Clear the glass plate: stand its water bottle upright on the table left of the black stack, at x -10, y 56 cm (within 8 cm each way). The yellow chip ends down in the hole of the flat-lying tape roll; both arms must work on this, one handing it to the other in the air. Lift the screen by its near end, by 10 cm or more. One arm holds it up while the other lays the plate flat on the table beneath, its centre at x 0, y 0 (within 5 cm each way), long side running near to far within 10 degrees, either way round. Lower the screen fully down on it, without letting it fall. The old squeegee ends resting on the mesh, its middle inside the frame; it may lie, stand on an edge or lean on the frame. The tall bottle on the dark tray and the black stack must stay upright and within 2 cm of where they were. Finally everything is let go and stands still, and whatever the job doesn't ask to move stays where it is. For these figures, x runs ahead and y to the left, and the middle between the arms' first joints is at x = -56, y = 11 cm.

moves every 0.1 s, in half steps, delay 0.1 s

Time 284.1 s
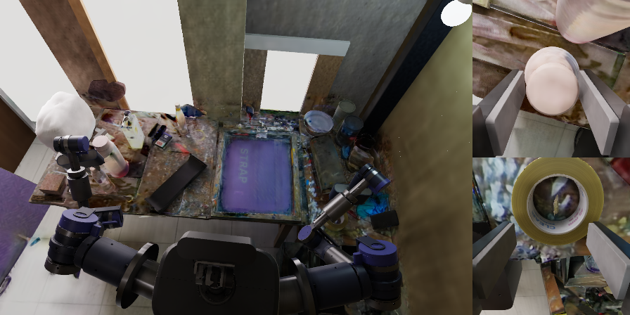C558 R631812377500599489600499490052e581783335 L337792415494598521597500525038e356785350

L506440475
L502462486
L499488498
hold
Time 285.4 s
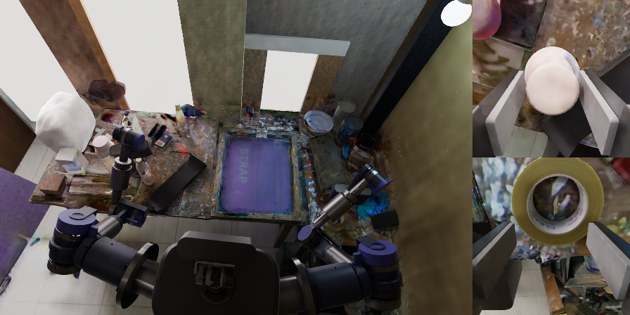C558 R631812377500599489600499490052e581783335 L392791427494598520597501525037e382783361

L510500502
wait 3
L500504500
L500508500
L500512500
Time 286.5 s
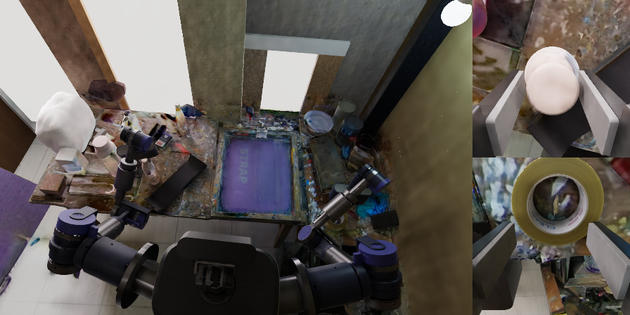C558 R631812377500599489600499490052e581783335 L396793428494598521597501524037e384784360

L500506500
L500502500502500499520
L500502500502500499520
L500502500500500500514
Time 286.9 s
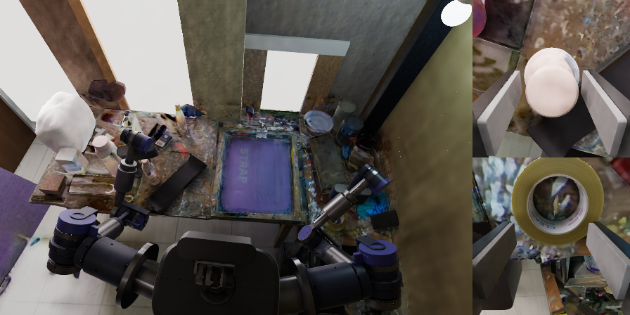C558 R631812377500599489600499490052e581783335 L395794428494598521597500525050e383784360

hold
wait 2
L501464493
L503428488
L484414490502500499484
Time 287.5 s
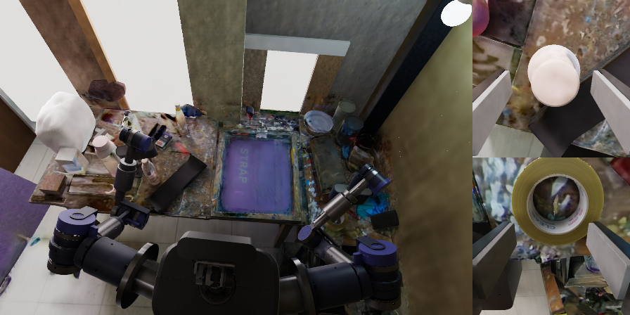C558 R631812377500599489600499490052e581783335 L395790427494598521597501525057e384783362

L465416491502500499484
L447416493500500500460
L432416495500500500460
L460454498500500500478
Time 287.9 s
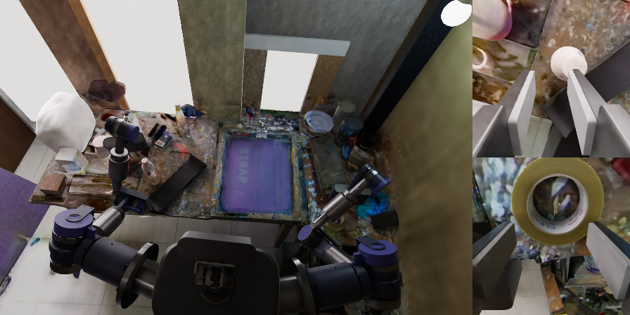C558 R631812377500599489600499490052e581783335 L387772425494598521597500525012e383774372

L491488500
hold
hold
L500514500502502499500e500512489
L497550503503510497500e496538462
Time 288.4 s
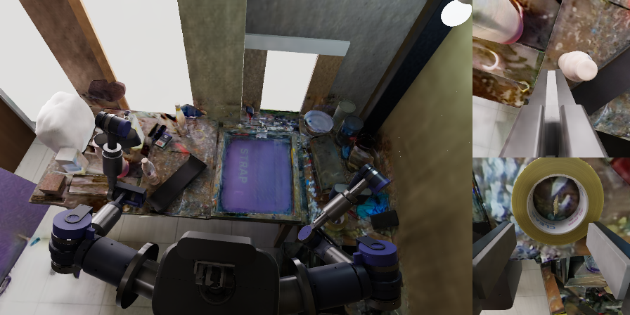C558 R631812377500599489600499490052e581783335 L383768425494597522597500525000e380772374

L490596502501516493500e491566427
L475630494503520492500e489584393
L453652479505520496500e485592364
L433658462505516502500e481584346
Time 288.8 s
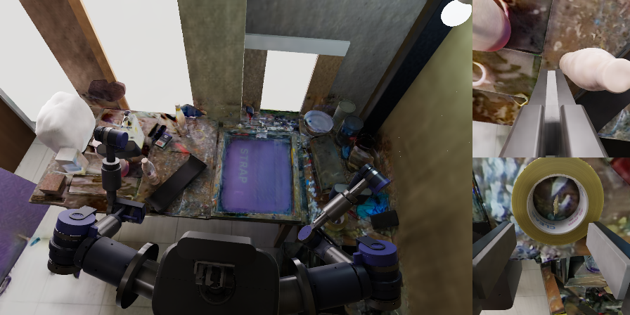C558 R631812377500599489600499490052e581783335 L380790425502597525599495511000e379785358

L414648446505514506500e479568343
L407624439502512510500e482548357
L416592441502506510500e486528386
L445554457501502508500e490516425
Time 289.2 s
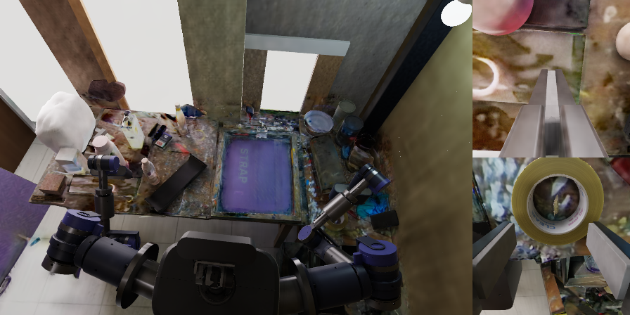C558 R631812377500599489600499490052e581783335 L362818415500596528600500500000e375798329

L478522481e496506471
L497504497
hold
hold
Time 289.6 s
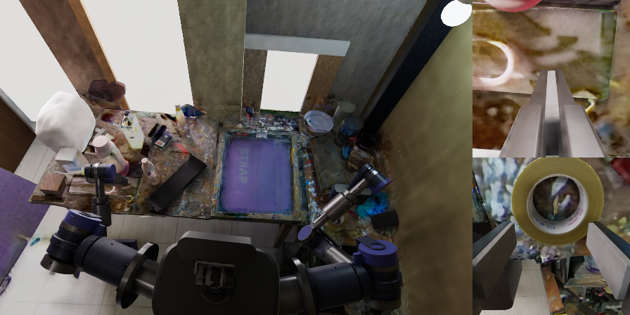C558 R631812377500599489600499490052e581783335 L357823411497596529600503500000e374800320

hold
L502508510503502501500e502500495
L510526531510504502500e509504481
L521546552517506503500e517506464
L527556560522508505500e523508454
L532558556523510507500e525506449
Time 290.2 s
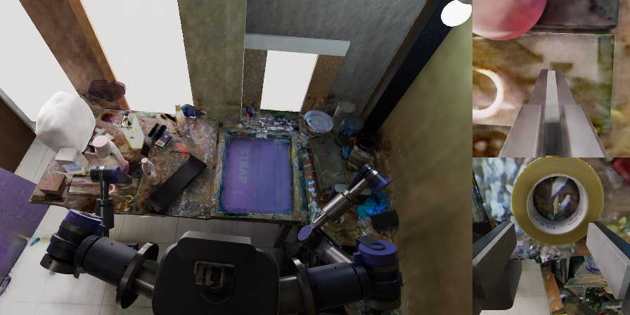C558 R631812377500599489600499490052e581783335 L360829420497592539600505497000e376800316

L530546541520508504500e520504458
L520530526512506503500e514502472
L508514507e506500489
hold
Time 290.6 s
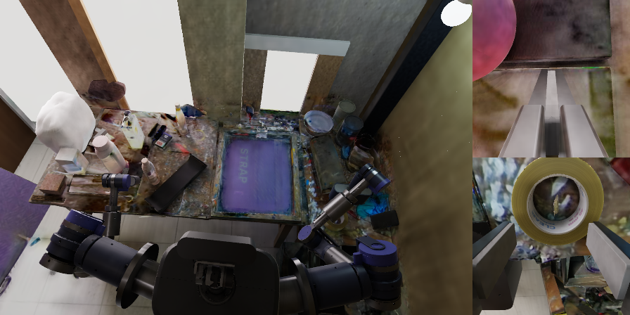C558 R631812377500599489600499490052e581783335 L365837428496587550599509493000e380801309

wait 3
L500502500
L500504500
L500504500
L500504500
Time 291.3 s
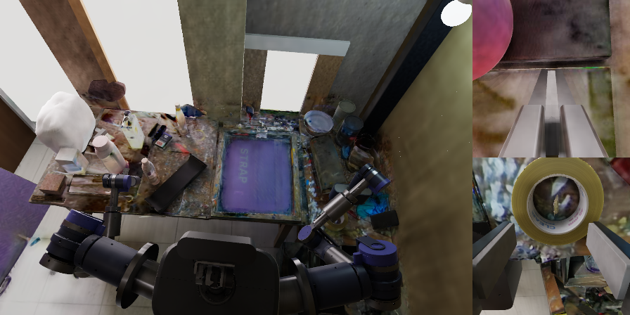C558 R631812377500599489600499490052e581783335 L365838428496587550599509492000e380801308

L500506500
L500506500
L500504500
L500504500
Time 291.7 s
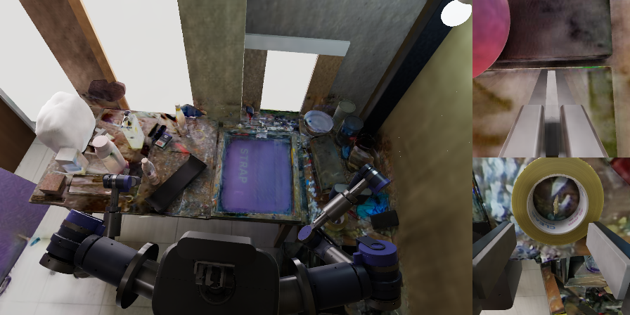C558 R631812377500599489600499490052e581783335 L366839428496587550599509492000e381801308

L500506500
L500506500
L500504500e489500496
L500504500e488500497
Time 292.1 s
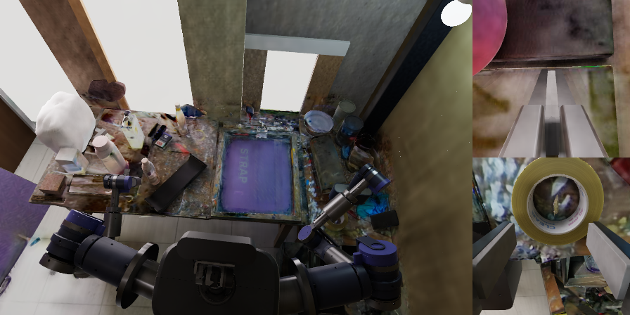C558 R631812377500599489600499490052e581783335 L366840428496587550599509492000e380801307

L499506498
L500500500
L500500500
hold
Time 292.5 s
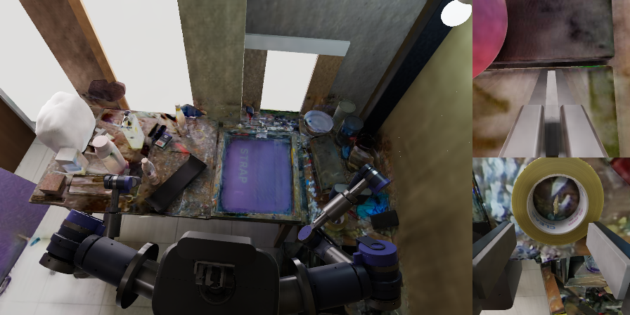C558 R631812377500599489600499490052e581783335 L366840428496586551599509492000e379801307

hold
L500502496
L499504492
L500504485
L499504478
L500504476495502504500
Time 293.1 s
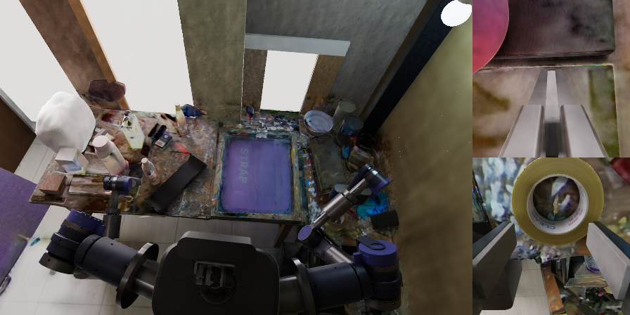C558 R631812377500599489600499490052e581783335 L365839427496586551599510492000e379801305

L499504474492502506500
L498504472490502507500
L500502471490504507500
L500502471490504507500
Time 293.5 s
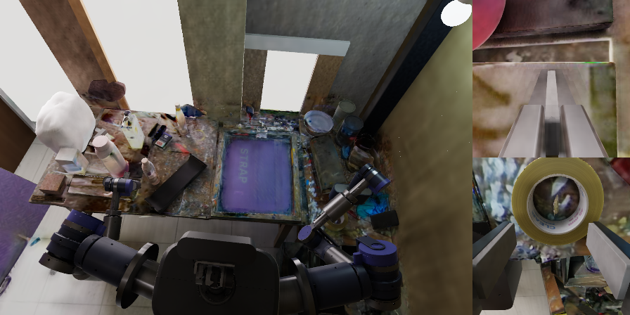C558 R631812377500599489600499490052e581783335 L365840422493588547599513490000e379801304

L499504470490502507500
L500504471490502507500e486498493
L501504473490504507500e487498495
L498502472491504509500
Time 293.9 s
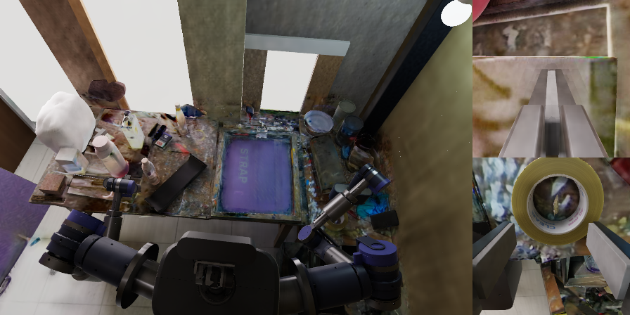C558 R631812377500599489600499490052e581783335 L365840416489591541598518487000e377801303

L498502472493502508500
L500502471490502507500
L500502471490502507500
L501504473492504506500
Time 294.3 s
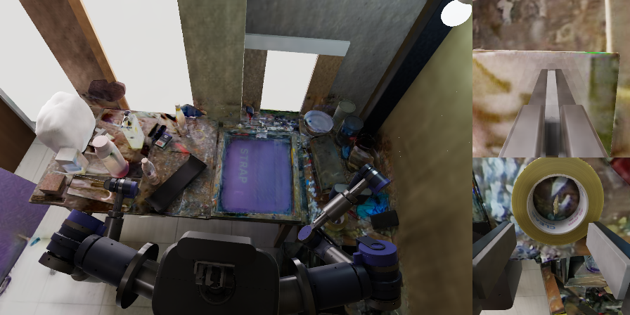C558 R631812377500599489600499490052e581783335 L365840411485592535596522484000e377801302

L498504472490504507500
L500504471490502507500
L500502471490502507500
L500502471490502507500
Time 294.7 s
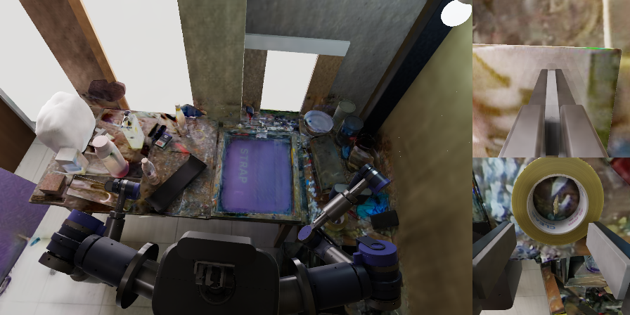C558 R631812377500599489600499490052e581783335 L365840406481593530594526480000e376801302

L500502471490502507500
L498500472490504507500
L500502471490504507500
L500502471491502509500
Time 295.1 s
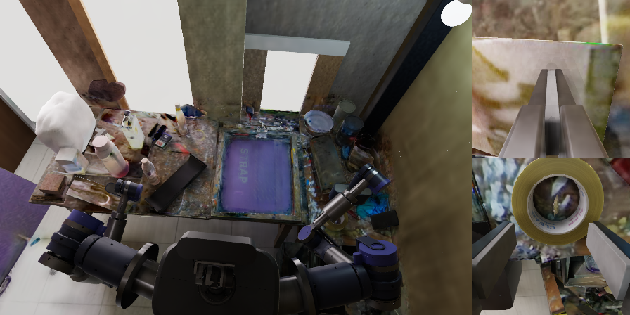C558 R631812377500599489600499490052e581783335 L365840400476594524593529476000e376800301

L498502472491502509500
L500504471490504507500
L501502473492504506500
L501502473492504506500
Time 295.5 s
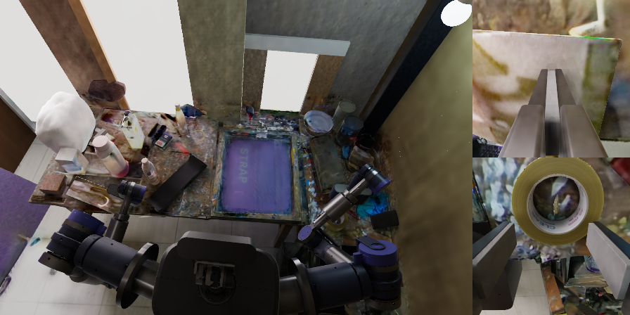C558 R631812377500599489600499490052e581783335 L365840395472594520590533473000e376800301

L500512447483504510500
L498502466488502508500
L500516436479504512500e505500487
L496504462487504510500
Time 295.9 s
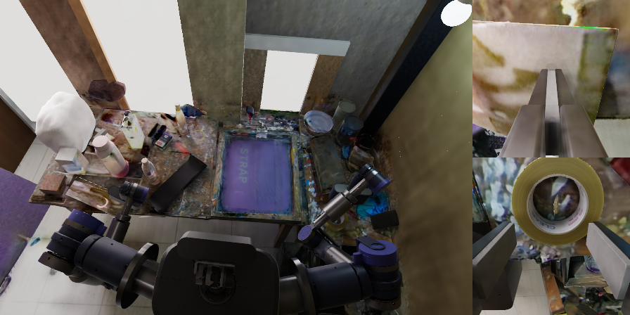C558 R631812377500599489600499490052e581783335 L365840391468593515588535469000e376800300

L502516446481504511500e505500487
L501506462486504508500
L500500500500500500500
L500500500500500500500
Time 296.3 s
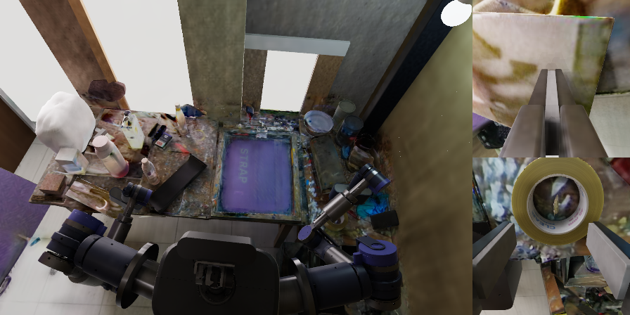C558 R631812377500599489600499490052e581783335 L365840387464592511586538466000e375800300

L503516488492500501500
L500504504
L502492499
L505482496
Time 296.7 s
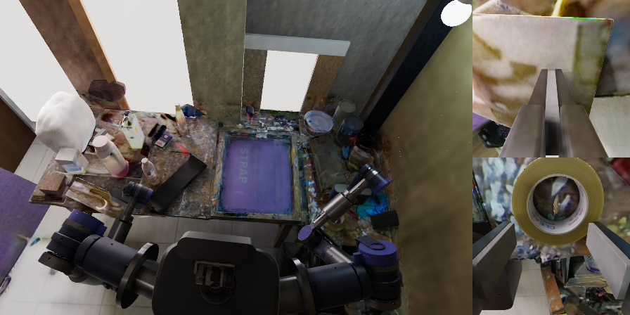C558 R631812377500599489600499490052e581783335 L365840387463592510586538466000e375800301

L501488508
L500496511
hold
hold
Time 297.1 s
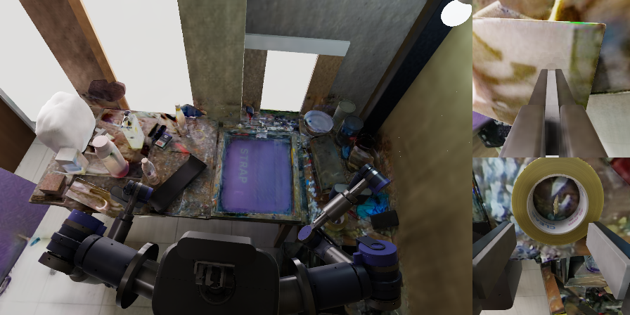C558 R631812377500599489600499490052e581783335 L366839387463593509586537465000e376800303

hold
L504478480499500512540
L511454462498500525540
L513446457498498529526
L513450457498498529500
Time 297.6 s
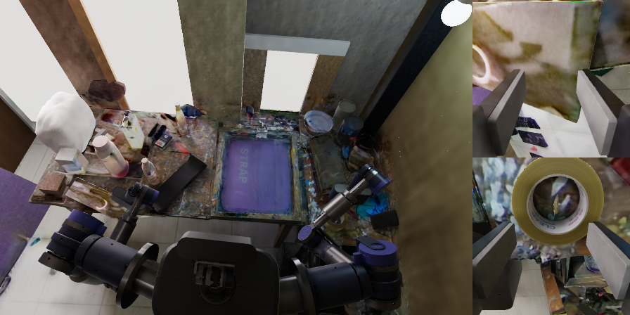C558 R631812377500599489600499490052e581783335 L367832382453588508581547465038e377800303

L513448457498498529500
L513448457498498529500
L509470476499500518500
L503494497
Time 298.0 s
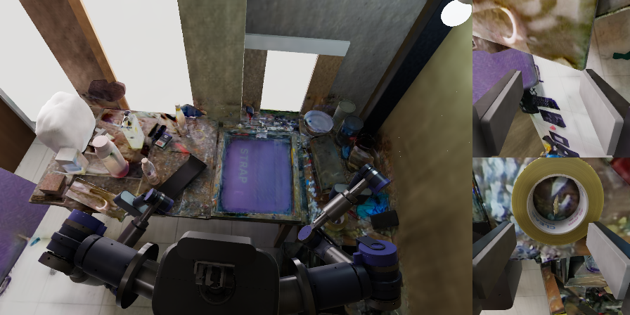C558 R631812377500599489600499490052e581783335 L369822374435576506570562465041e379800303

hold
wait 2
R496500506500496500500e500500500
R484496523504488498500e500502496
R467490543509476496500e499506492
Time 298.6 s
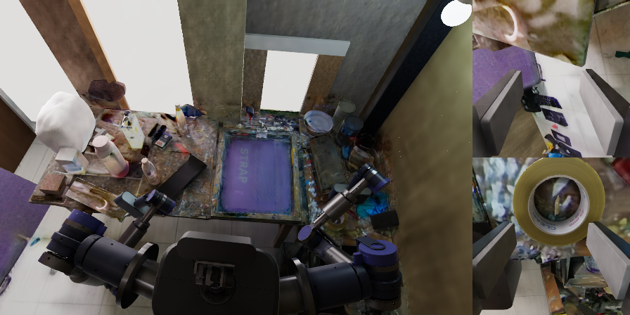C558 R630812378500599489600499493052e581783335 L370821373435575506569563465041e379800303

R444486560514462496500e497508488
R422486570514452496500e498510486
R397488573514444496500e497512484
R375492563514438496500e497514479
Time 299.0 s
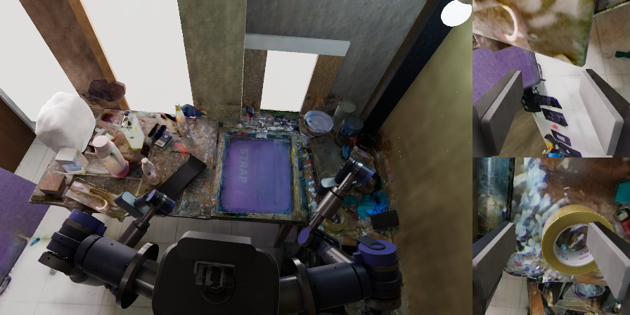C558 R615809391504600499597496522052e581784332 L370821373435575506569563465041e379800303

R357498547512432497500e498516477
R340508528507428497500e500516476
R335518504504430498500e503516477
R333528481502430499500e506516475
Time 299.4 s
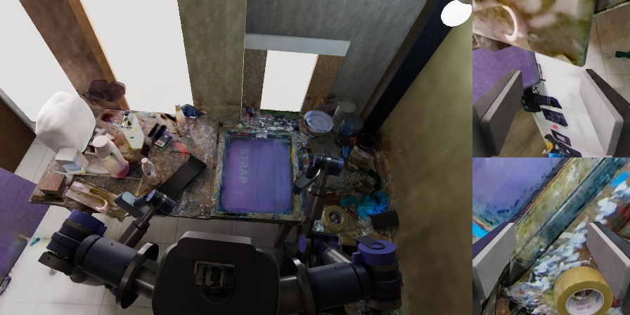C558 R583809400504599509574491567052e580787328 L370821373435575506569563465041e379800303

R345536458497434499500e507516477
R356544438493436499500e508514479
R377548426490442498500e509512481
R405544425490452498500e508512483
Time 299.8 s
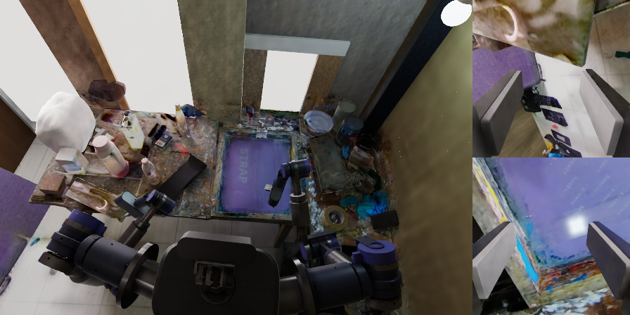C558 R551817390500600508533493594052e582791323 L370821373435575506569563465041e379800303

R425540431491460500500e506510484
R449532444493472499500e506508489
R471518465496484500500e504504494
R490506487498494501500e502502499
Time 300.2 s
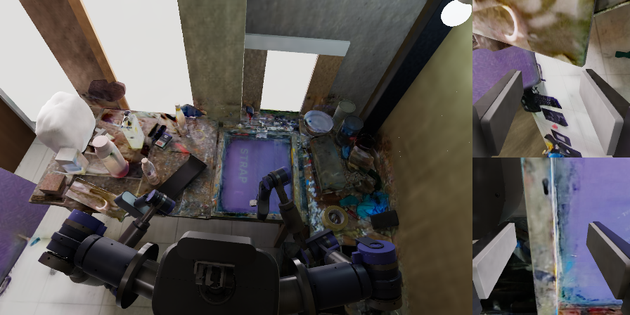C558 R536825377500600502508498600052e583792320 L370821373435575506569563465041e379800303

hold
hold
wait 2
R498526501e504504489
R492578497e512514468
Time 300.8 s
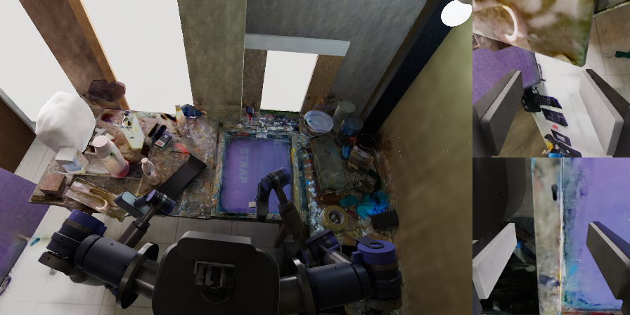C558 R535826376500600501506499600052e584793319 L370821373435575506569563465041e379800303

R492588493e515516465
R499546492e507508481
R501510497
hold
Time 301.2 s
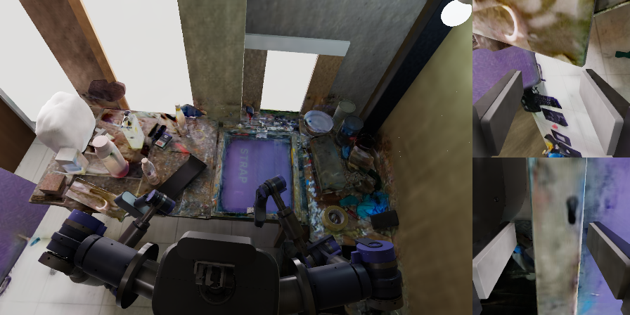C558 R535839375500600500506500600052e586795314 L370821373435575506569563465041e379800303

hold
hold
R500498500500500500460
R500498500500500500460
R501500502500500500476
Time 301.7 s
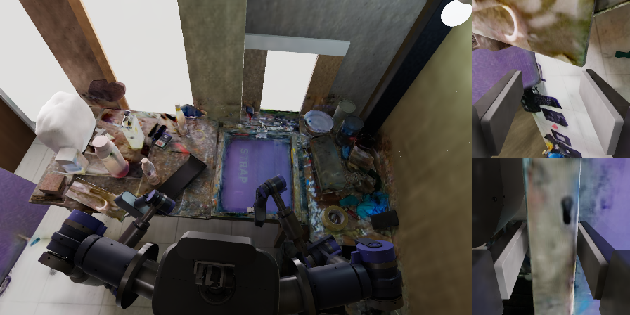C558 R535839376500600501506499600032e586795314 L370821373435575506569563465041e379800303

R500500500500502500480
R500500500500502500480
R500500500499500498480
R500482500496500500490
R499466498494502501490
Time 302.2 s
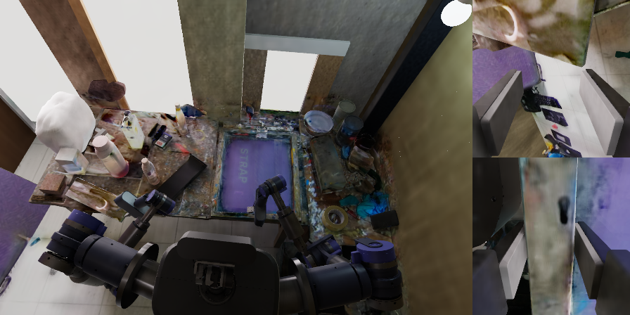C558 R535838376500600501505499600030e585795316 L370821373435575506569563465041e379800303

R501440502489502500490
R501420506483500501490
R500404511480500500490
R500396515480502500490
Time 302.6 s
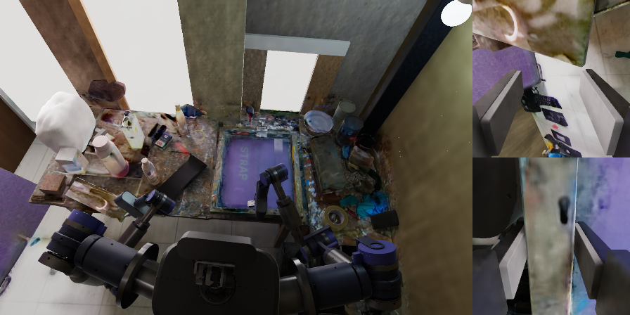C558 R535824377500600491505509599030e581789325 L370821373435575506569563465041e379800303

R503392521478502501490
R502392523478502501490
R501398526479502503490
R501402530483502501490e490430579
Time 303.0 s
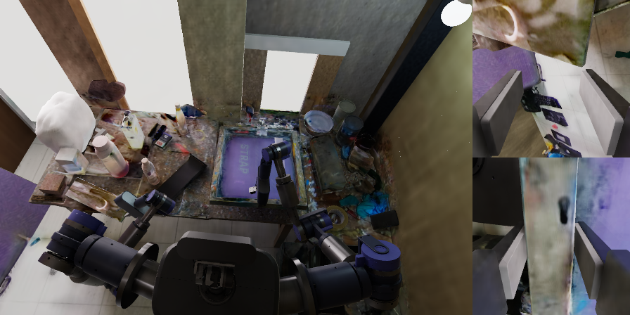C558 R535802381499597476505524597031e574777342 L370821373435575506569563465041e379800303

R502416528483502501490e496434570
R502426528485502500490
R501460517493502499490
R500488504
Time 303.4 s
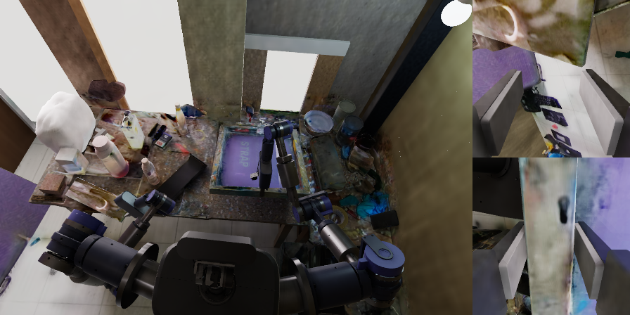C558 R535786386498593464505536593031e572765354 L370821373435575506569563465041e379800303

hold
hold
L496500500502500504500e497500497
L479504498507498515500e482498489
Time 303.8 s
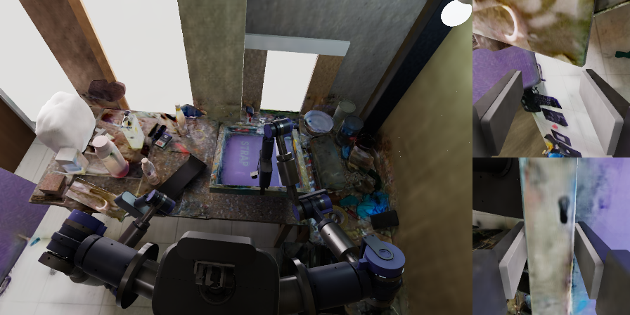C558 R535786386498593464505536593031e572764355 L370821373434575507569563465041e378800302

L463508497513498529500e463494475
L450508496521502541500e447490465
L444508497528510549500e434484455
L447510495533520553500e424478449
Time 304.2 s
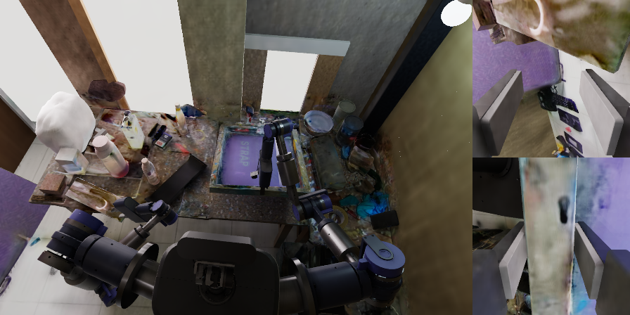C558 R535786386498593464505536593030e572764355 L361823373419556516552582475040e370798297

L462510493535532552500e419470447
L482516489534544546500e420464448
L500526476529554540500e421458446
L518534468524564533500e422454449
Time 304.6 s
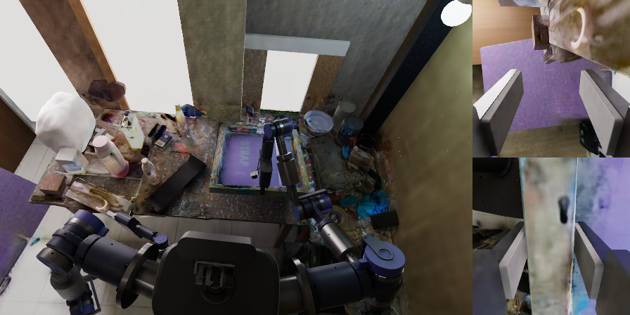C558 R535786386498593464505536593030e572764355 L355826371414517549515599492040e354792286

L530544454516566521500e429452455
L535550442508564512500e437454463
L533548437501554506500e451460469
L527540444497542503500e463468477
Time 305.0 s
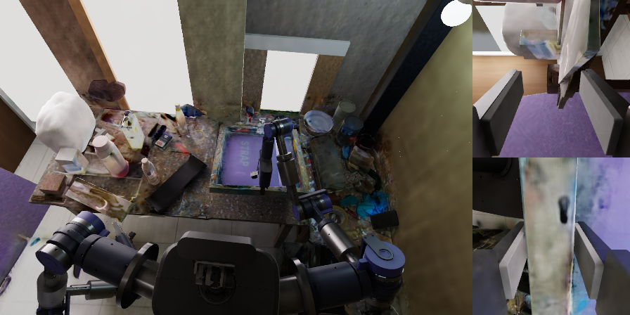C558 R535786386498593464505536593030e572764355 L362835361445500583501600501040e340783277

L517524464498524501500e479480488
L505508487498510501500e491492495
hold
hold
